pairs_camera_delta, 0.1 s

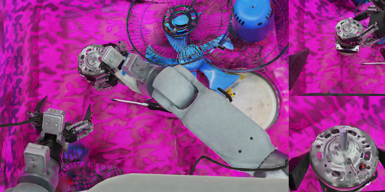R -135 -95 1128, -68 -27 68, 50 -85 17, 93. L -177 10 991, 13 -68 72, 98 17 -2, 101. Camera 1202, 0 -19 -98

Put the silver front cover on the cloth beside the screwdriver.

R: position x=-1 y=-7 z=-20 rotation rx=+0.3 ry=-0.5 rz=+0.6 grip=-19 | L: position x=+0 y=+0 z=+0 rotation rx=+0.0 ry=+0.1 rz=+0.0
